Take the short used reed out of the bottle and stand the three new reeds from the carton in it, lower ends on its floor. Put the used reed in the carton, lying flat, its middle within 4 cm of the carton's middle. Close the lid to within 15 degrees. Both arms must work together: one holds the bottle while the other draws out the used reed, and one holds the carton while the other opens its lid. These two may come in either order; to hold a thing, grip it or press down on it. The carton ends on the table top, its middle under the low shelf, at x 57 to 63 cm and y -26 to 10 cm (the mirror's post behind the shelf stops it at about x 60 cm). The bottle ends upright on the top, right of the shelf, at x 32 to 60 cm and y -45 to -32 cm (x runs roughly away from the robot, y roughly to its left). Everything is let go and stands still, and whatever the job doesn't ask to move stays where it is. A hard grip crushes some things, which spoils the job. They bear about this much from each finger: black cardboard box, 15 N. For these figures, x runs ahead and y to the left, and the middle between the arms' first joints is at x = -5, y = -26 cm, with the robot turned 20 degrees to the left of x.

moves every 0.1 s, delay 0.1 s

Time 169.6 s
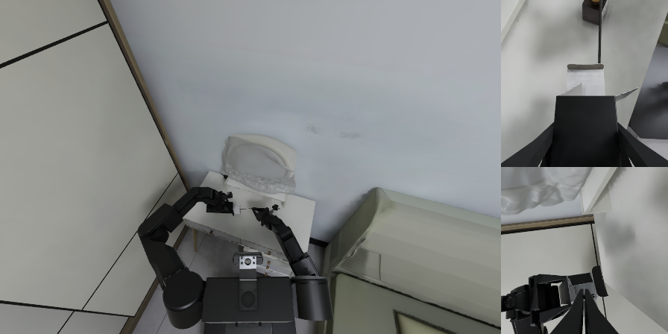C551 R501764382429522567510597479001e579773290 L466765383554584503507500400050e388712330

R496495506 L507502496499504518500
R495495506 L508502495498504518500
R495495506 L506503495498503518500
R496495506 L505504496499503518500
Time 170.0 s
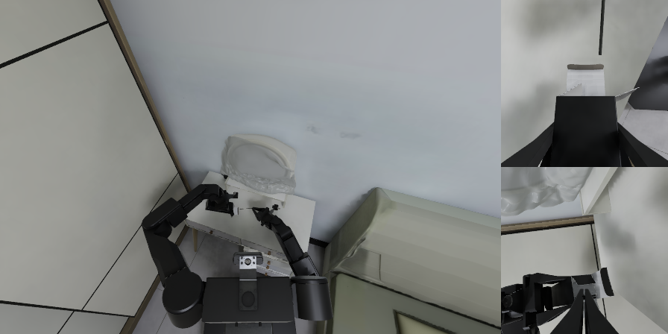C551 R501764382429522567510597479001e578773291 L466765383530595500506499400050e393707335

R497496505 L506504495499503510500
R499499503 L507503495499503503500
L502504496504503496500
L502504498509504491500
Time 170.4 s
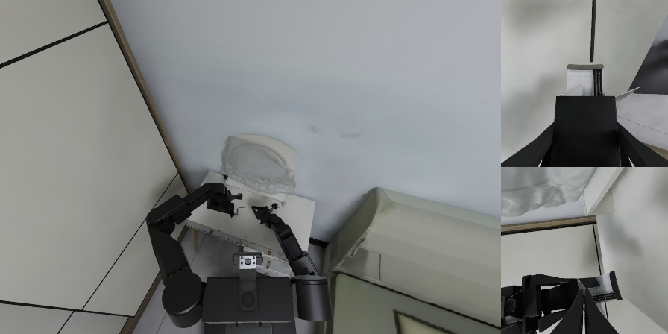C551 R500763383429521567509597479001e577773292 L467765383520598501504500400050e396704338

L498504495511505490500e479509484
L493508495510504490500
L495506493509504490500
L497505494510504489500
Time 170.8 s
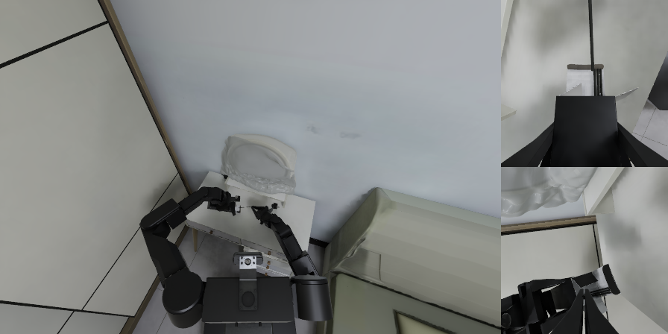C551 R500763383429521567509597479001e577773292 L469764384535592516498518402050e391707333

L498505493510504489500
L496506493509503489500
L497506493510504489500
L496505494510504490500
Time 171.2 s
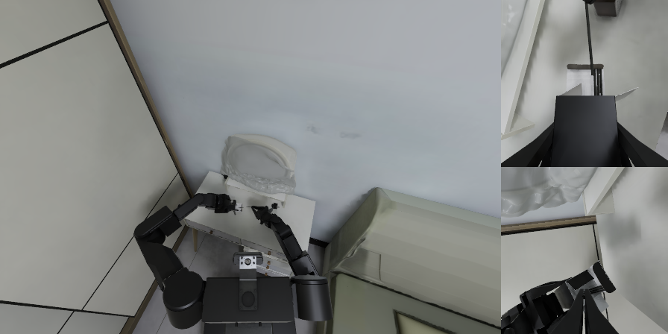C551 R500763383429521567509597479001e577773292 L469763384552581529497536407050e384712326

L496506494509504490500
L497505495510503490500
L496507494505501494500
L495508492
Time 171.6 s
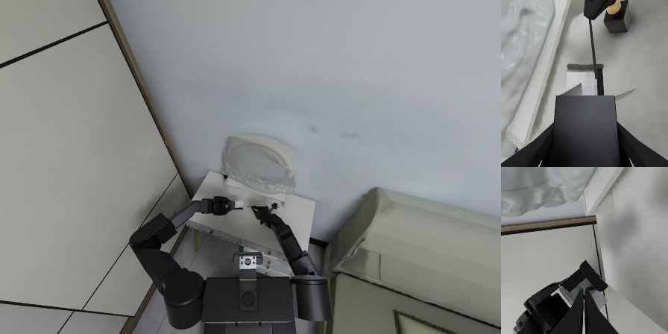C551 R500763383429521567509597479001e577773292 L470763385564567538498551414050e380716320

L497505495491500499500
L497505496484500498500
L494506505483498500500
L496504508482497499500
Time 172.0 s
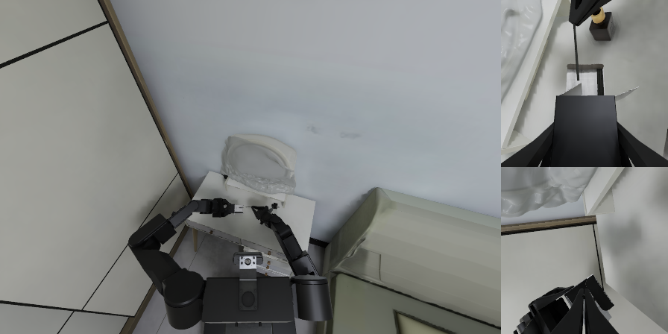C551 R500763383429521567509597479001e577773292 L469763381568568527499537407050e380716320

L501507504483499499500e513501514
L499510503482499499500e514502513
L499508504482498498500
L498506506482498499500
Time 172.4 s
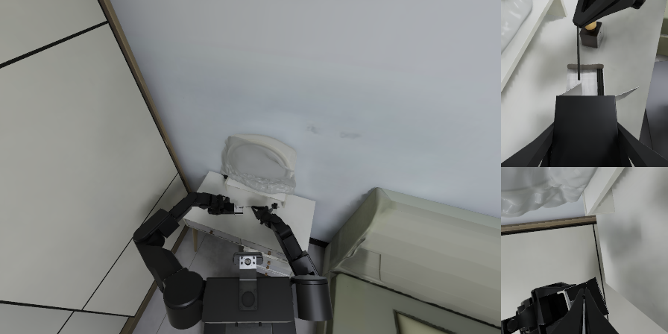C551 R500763383429521567509597479001e577773292 L469763381571570509501511401050e384715325

L498508504489499501500
L498511505497499503500
L499509500
L500507499
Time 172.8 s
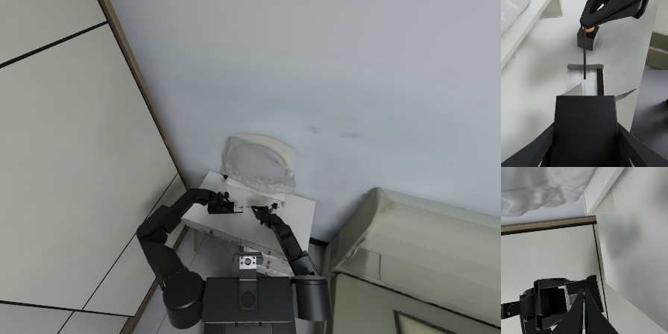C551 R500763383429521567509597479001e577773292 L469763382572569501502499400050e387713328

L500506499
L501506499
L501505499
L501503499
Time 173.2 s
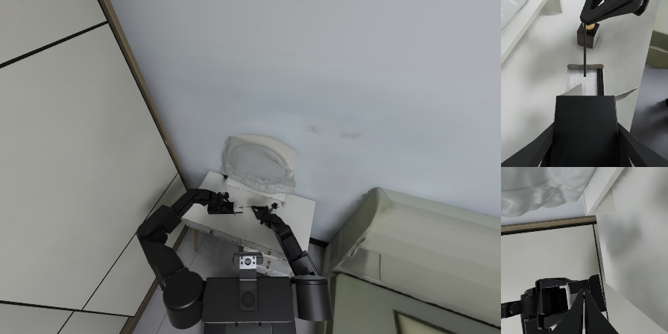C551 R500763383429521567509597479001e577773292 L469764382571570501502499400050e387713328

L500502499
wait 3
R502503500500500501499 L500493500
R504505501 L500486499
R505507501 L501478500
